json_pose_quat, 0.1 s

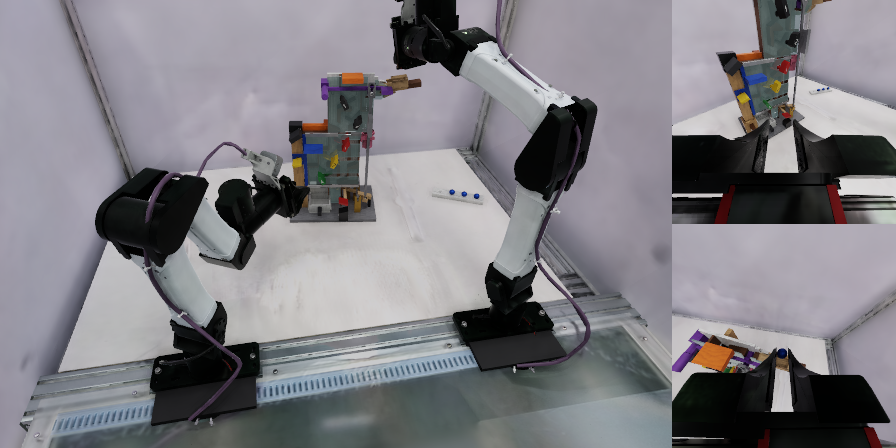R 453 -175 434, 98 6 -18, 9 -98 15, 16. L 314 87 200, 71 -69 17, -70 -72 1, 36. Camera -472 137 727, 76 -14 -63, -17 -98 0
{"right": {"position": [0.453, -0.175, 0.434], "rotation": [0.030, 0.765, 0.084, 0.638], "gripper": 0.016}, "left": {"position": [0.314, 0.087, 0.200], "rotation": [0.290, 0.599, -0.241, 0.707], "gripper": 0.036}}

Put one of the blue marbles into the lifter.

{"right": {"position": [0.453, -0.172, 0.429], "rotation": [0.024, 0.768, 0.090, 0.634], "gripper": 0.000}, "left": {"position": [0.314, 0.087, 0.199], "rotation": [0.289, 0.599, -0.241, 0.707]}}
